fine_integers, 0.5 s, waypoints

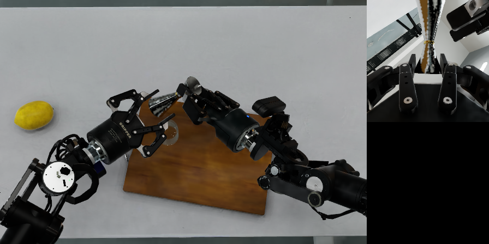R 488 -4 216, 71 67 -21, -38 62 68, 41. L 455 50 208, 64 -73 -24, 76 55 34, 56. Camera 87 7 1209, 31 0 -95, 0 -100 0
48806,-432,21619,137,19235,10695,4127,45484,5021,20817,10384,14989,-3532,5565

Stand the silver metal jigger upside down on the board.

47044,-4313,17373,-1267,19462,3859,0,45188,18910,19857,13493,16607,1262,7161
